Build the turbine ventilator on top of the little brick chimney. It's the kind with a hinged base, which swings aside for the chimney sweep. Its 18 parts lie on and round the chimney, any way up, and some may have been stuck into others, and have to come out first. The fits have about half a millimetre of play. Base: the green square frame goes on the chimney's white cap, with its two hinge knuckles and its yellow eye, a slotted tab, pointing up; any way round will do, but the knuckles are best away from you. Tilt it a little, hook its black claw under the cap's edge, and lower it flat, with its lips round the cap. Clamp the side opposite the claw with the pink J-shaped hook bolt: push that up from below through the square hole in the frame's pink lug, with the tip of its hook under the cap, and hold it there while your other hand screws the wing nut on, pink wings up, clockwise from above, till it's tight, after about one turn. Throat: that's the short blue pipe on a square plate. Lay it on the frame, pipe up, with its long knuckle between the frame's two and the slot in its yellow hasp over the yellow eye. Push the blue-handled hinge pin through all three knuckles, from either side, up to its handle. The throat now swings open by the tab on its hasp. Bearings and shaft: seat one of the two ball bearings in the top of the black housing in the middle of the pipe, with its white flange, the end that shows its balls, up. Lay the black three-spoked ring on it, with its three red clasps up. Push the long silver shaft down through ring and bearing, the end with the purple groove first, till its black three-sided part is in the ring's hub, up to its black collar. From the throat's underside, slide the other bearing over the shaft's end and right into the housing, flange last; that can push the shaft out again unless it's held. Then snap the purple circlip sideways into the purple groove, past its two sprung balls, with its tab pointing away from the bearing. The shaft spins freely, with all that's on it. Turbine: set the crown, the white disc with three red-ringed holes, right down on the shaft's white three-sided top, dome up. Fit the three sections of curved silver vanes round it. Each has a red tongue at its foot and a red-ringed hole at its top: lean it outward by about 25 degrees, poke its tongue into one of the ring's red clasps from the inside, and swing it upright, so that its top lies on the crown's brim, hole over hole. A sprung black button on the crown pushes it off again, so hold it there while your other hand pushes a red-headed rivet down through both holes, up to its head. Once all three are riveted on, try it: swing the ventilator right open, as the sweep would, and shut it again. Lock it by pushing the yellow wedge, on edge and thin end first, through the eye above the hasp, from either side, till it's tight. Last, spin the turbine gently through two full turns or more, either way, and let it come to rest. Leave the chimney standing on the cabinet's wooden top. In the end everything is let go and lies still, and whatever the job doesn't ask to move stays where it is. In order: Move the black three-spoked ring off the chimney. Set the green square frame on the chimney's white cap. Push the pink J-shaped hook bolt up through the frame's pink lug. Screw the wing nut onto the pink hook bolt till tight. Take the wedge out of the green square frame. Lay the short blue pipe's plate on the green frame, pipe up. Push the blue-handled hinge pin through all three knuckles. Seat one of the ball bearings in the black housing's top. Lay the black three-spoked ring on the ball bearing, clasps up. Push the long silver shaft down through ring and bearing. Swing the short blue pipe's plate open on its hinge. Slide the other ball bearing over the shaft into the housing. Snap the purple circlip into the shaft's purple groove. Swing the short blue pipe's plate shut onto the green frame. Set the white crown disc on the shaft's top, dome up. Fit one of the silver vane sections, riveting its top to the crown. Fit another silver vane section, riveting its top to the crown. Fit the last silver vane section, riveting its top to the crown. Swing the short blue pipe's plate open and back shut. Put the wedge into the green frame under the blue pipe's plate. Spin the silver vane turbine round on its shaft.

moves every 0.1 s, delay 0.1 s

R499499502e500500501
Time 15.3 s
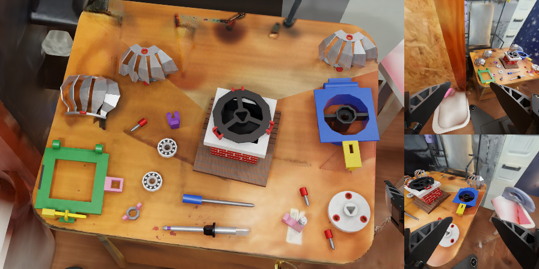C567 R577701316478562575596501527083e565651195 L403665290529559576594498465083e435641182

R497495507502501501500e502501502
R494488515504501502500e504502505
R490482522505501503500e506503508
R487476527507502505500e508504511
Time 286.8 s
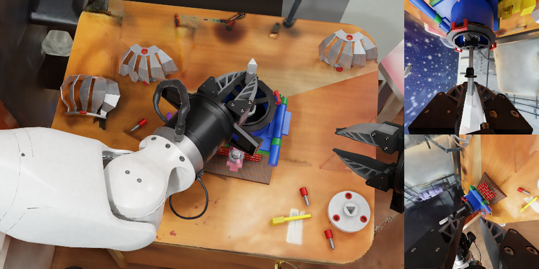C567 R546685325424541550502579438030e622603244 L518674347557526578419501559012e424603290

L501507500
L501506500
L501505500
L501505500
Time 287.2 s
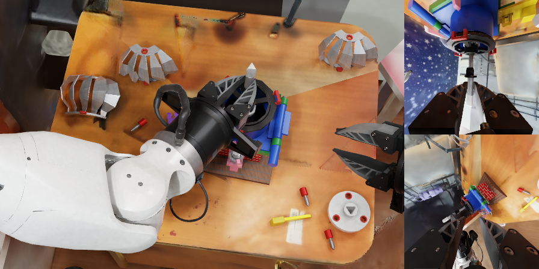C567 R546685325424541550502579438030e622603244 L518677347557527578419500559012e425605290

L501505500
L501504500
L501503500
L501503500
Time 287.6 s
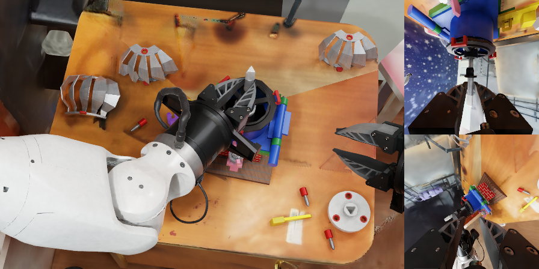C567 R546685325424541550502579438030e622603244 L518679347557527578419500559012e426606290

L501503500
L501503500
L501503500
L501503500
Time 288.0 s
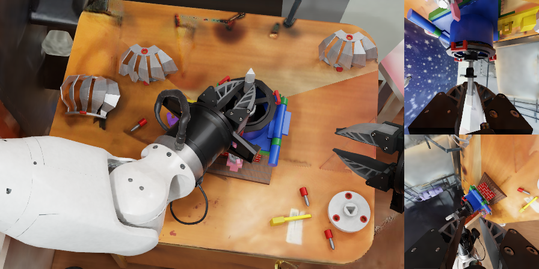C567 R546685325424541550502579438030e622603244 L518680347557527578419500559012e426607290

L501503500
L501503500
L501504501
L501504501
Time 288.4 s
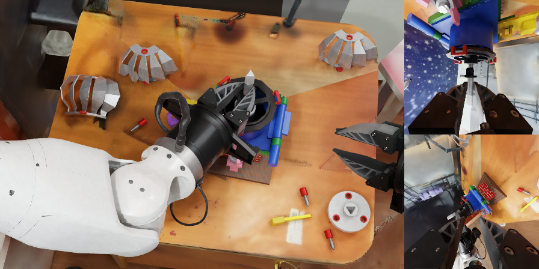C567 R546685325424541550502579438030e622603244 L518682347557527578419500559012e427608290

hold
hold
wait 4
L501499500501503499490
L501500499501507499490
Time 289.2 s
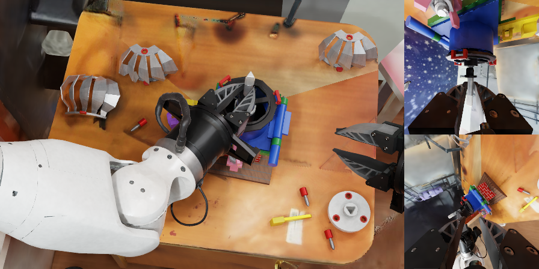C567 R546685325424541550502579438030e622603244 L518682347558526577420501560012e427609290

L499501500501508499490
L500500500502507498490
L500500500501504499490
hold
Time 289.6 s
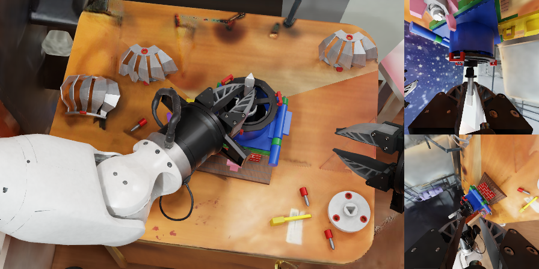C567 R546685325424541550502579438030e622603244 L518683347565524572426501567012e425609289

L500501501
L500502501
L500503500
L500503500
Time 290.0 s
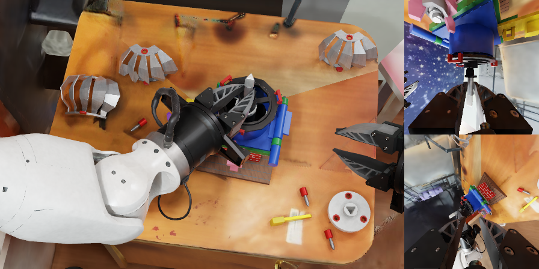C567 R546685325424541550502579438030e622603244 L518684347566524571427501568012e425609289

L500503500
L500503500
hold
hold
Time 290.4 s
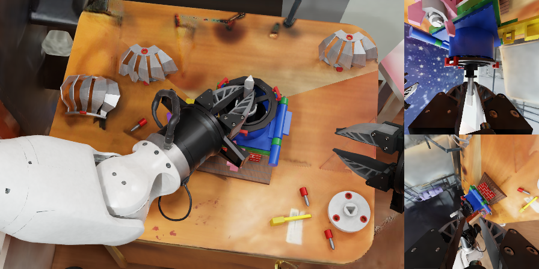C567 R546685325424541550502579438030e622603244 L518685347566523571426501568012e426610289

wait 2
L500501500
L500503500
L500504500
L500503500
L500503500
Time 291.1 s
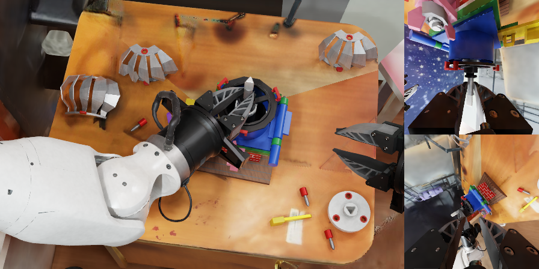C567 R546685325424541550502579438030e622603244 L518686347566524571426501568012e426611289

L501503500
L501503500
L500502500e497506497
Le497505497
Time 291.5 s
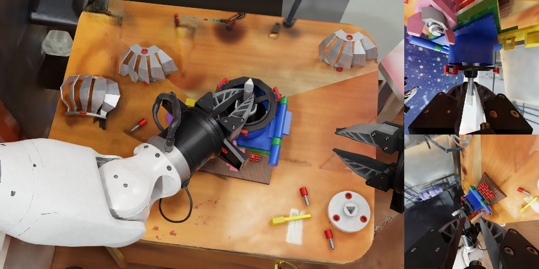C567 R546685325424541550502579438030e622603244 L518687347566523571427501568012e427612289

hold
hold
hold
R498494501502497498492 L500501500500500500519
R497488501504493496492 L500501500500500500519
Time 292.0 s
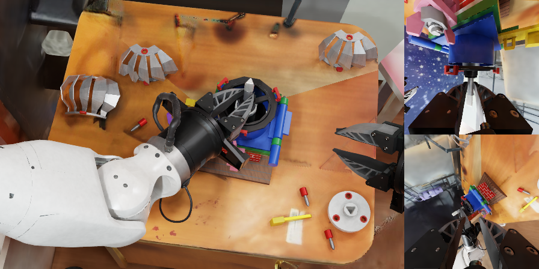C567 R546684325424542549505579439027e622603244 L518687347566523571426501568015e426612288

R496483503506491495500 L500500500500500500514
R498489503504494497500
R497489503504493497500 L498498497
R496489502505491495500 L495497495
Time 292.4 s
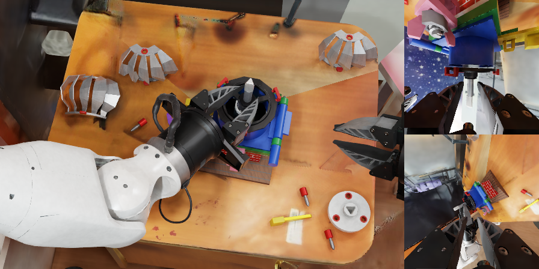C567 R545680325421544543514582444023e623601244 L518687346566524571427501568029e426612288

R495485506506491495500 L493497494
R494487504505491495500 L492495493499500500500
R493488504505492496500 L491495491498499501500
R493489504504492496500 L491494490498499502500
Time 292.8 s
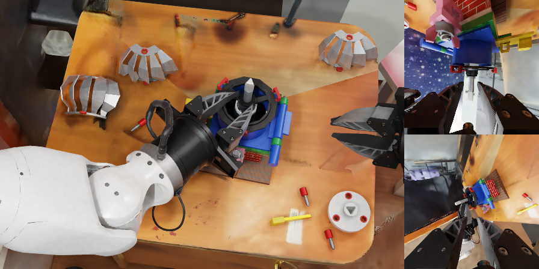C567 R543675326419547536529584454023e622600246 L515686343565525571426501567029e422610287

R494490503504492496500 L492494489
R494490505505493496500 L491494490498499502500
R494492505504493496500 L492494489496498503500
R493491504504493496500 L493492489495498503500
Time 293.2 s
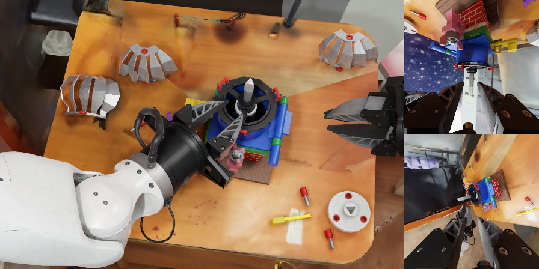C567 R540672327419550529539584462023e622600248 L512685338564531571425501566029e418607286

R494492505505493496500 L492493489495498503500
R496494503503495498500 L495495494498499502500
R496495504503496498500 L496495494498499502500
R495496504503495497500 L493495491496498504500
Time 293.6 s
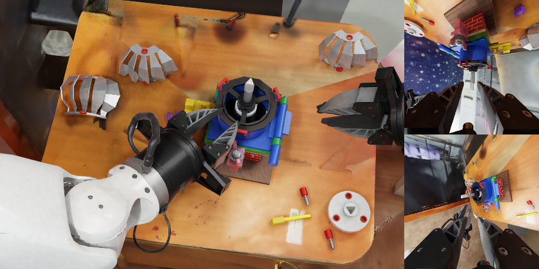C567 R539670328419553525545584469023e621600250 L509683335561537570424502565029e415602285

R492494504504493497500 L493493489495497504500
R493494505504493496500 L494492489495497504500
R495495505503495497500 L495493491496498503500
R495495505503495497500 L494493491496499503500
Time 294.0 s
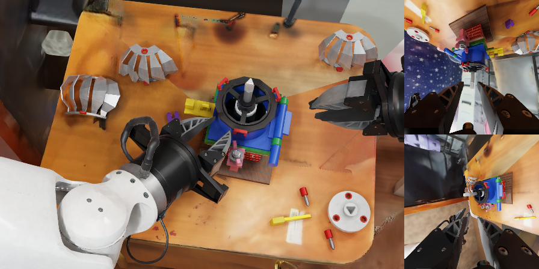C567 R536668329419555520551583478023e620601253 L507681330556545569422502562029e412598284

R494496505504494496500 L492494490495498504500
R492495506504493497500 L493492490495497504500
R493495505504493497500 L493493489495498504500
R495497505503495497500 L495493492496499503500
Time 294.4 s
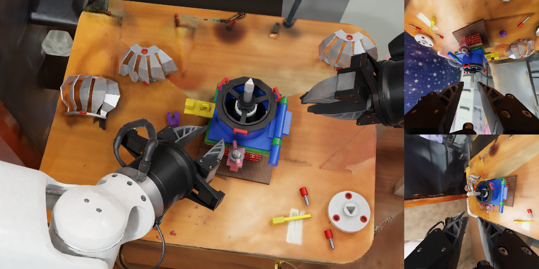C567 R533667330420558515557581486023e618601257 L504679326552553567420501560029e410594283

R493496505504495497500 L494494492496498503500
R492497505504493496500 L493493490495497504500
R490496506504492495500 L494492489494497505500
R491496507505493496500 L495491491495498504500
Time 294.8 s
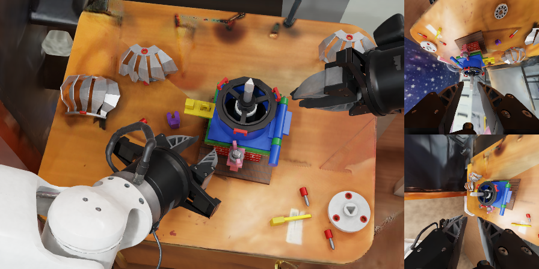C567 R530666332422562511562578495023e616602261 L501678322546562564418501558029e408590281

R490496507505492496500 L498493496
R489498507505491495500 L499496501
R487497508506491495500 L500498502
R488498508506491495500 L500498501
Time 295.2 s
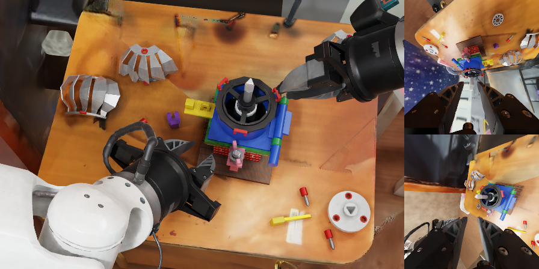C567 R525665334426568505568573511023e612602268 L500676320544565562418501557029e408588281

R487499508505490495500 L500499501
R487499508505490495500e486492520
R492498506504495497500e492488513
R494500505504495496500
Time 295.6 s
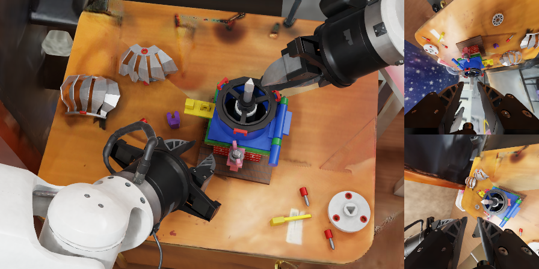C567 R521665337431572502570567524023e607601274 L500676320544565562418501557029e408588281

R490503505504491495500
R486502506505490495500
R493500506503495497500
R493500505503494497500e489485512
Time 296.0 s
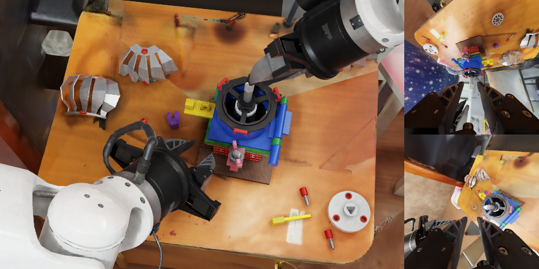C567 R517666338435576498571561535023e602598280 L500676320543565563418501557029e408588281

R491503507505492496500e484482516
R489504507506490494500
R494503505503494496500
R493503505503495497500
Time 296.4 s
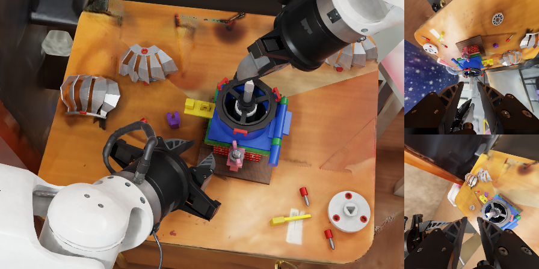C567 R513667340440580496570555546023e597594284 L500676320543565563418501557029e408588281

R492506506505492495500e482485513
R488506505505490495500e477481516
R496504506504494495500
R495505506503495496500
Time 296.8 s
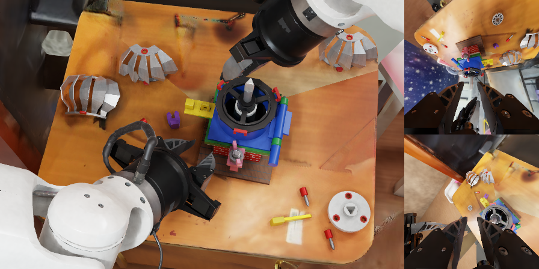C567 R509670342446584494567547557023e589590290 L500676320543565563418501557029e408588281

R492508506504492495500
R490508505505491495500e476486512
R494505504503494496500e481482508
R497506505504494495500
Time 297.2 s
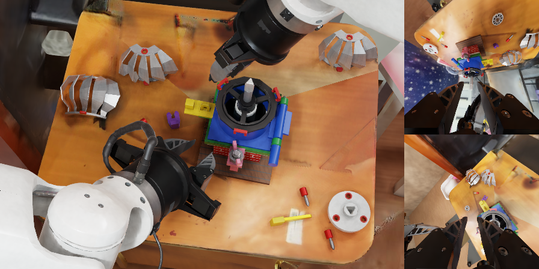C567 R506673344452587493562540567023e582588293 L500676320543565563418501557029e408588281

R494509507505493495500
R491510505505491495500
R494507504503494497500e480490506
R495509503503494497500e480490505
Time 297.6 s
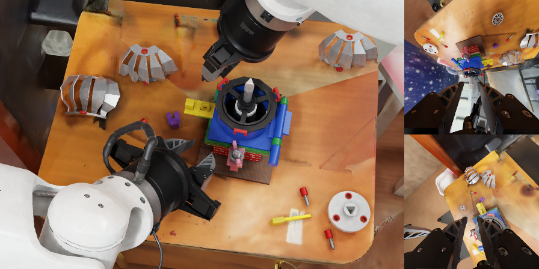C567 R503676345457590494557533575023e576586296 L500676320543565563418501557029e408588281

R498510506505492494500
R494511504505491494500
R495508504504494496500
R496510503503494497500
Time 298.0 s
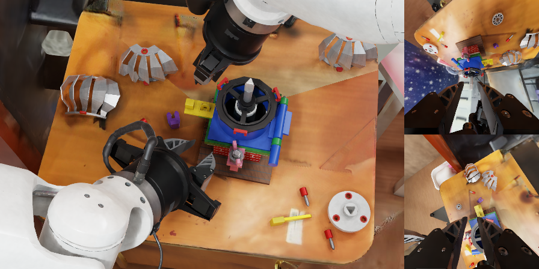C567 R500680347464593495550523583023e567584298 L500676320543565563418501557029e408588281

R496513503504493496500
R495514502504492495500e478499503
R496512502503493496500e480498502
R499509504503494496500
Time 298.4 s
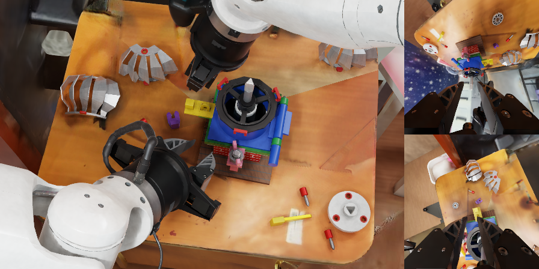C567 R498685348470595496542517589023e561584299 L500676320543565563418501557029e408588281

R499509504504495496500
R497510501503495497500
R498510500502495497500
R499509501502495497500
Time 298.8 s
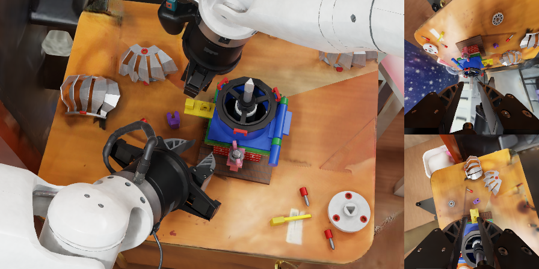C567 R498688349474597499536511593023e557585299 L500676320543565563418501557029e408588281

R498508501502496498500
R499505501
R500505501501498499500
R500506501502497498500
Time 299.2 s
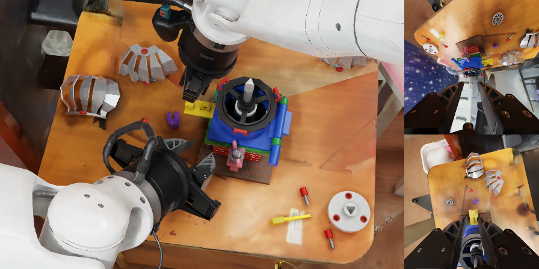C567 R497690349477597500532508594023e554586299 L500676320543565563418501557029e408588281

R499506499501497498500
R499505500501497499500
R500505501501498499500
R500505500501498499500
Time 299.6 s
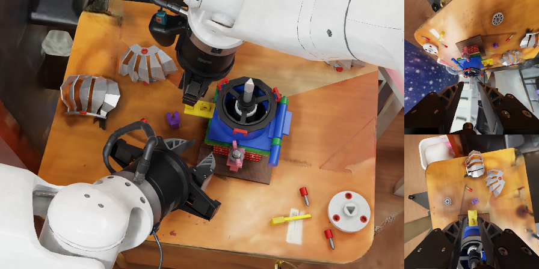C567 R497693350479598501528505596023e552587299 L500676320543565563418501557029e408588281

R499505500501498499500
R500505500501498498500
R500505500501498498500
R500504500501498499500
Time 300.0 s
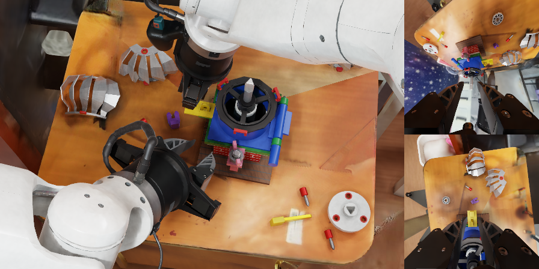C567 R497694350481598502526503597023e551588299 L500676320543565563418501557029e408588281

R500504500501498499500
R499505500501498499500
R499505501501498499500
R500505501501498499500
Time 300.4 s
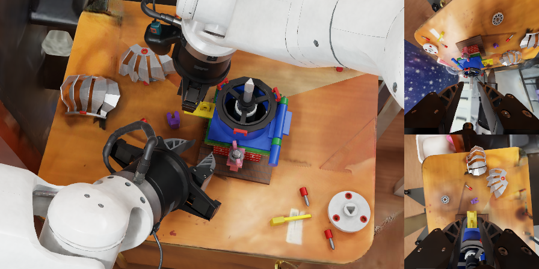C567 R496696350482598502523502597023e550589299 L500676320543565563418501557029e408588281

R500503500
hold
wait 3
R499508500
R498514501
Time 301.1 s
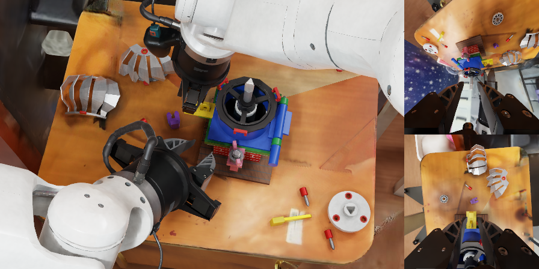C567 R496697350482598503522501598023e548590299 L500676320543565563418501557029e408588281

R498516500500500499500
R499512500
R499509500
R500506501
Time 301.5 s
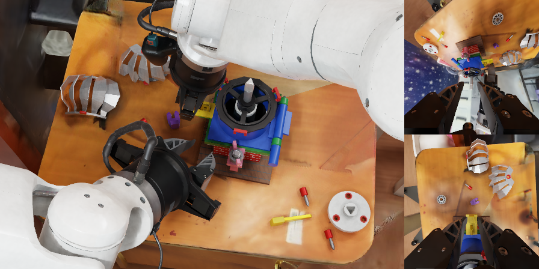C567 R495703350483599503522501598023e546594299 L500676320543565563418501557029e408588281

R499505500
R499505500
R499506500501499500500
R499506501
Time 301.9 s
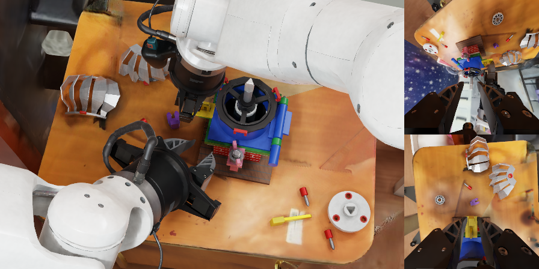C567 R495705350483598504521500598023e545596298 L500676320543565563418501557029e408588281

R500504500
R500503500
R500503500
hold
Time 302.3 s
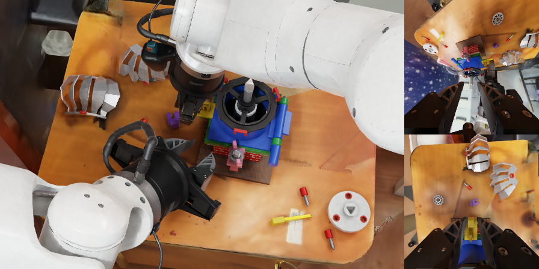C567 R495706350483598504521500598023e545597298 L500676320543565563418501557029e408588281

hold
R500499501500500500477
R500500501500500500477
R500500500500500500489
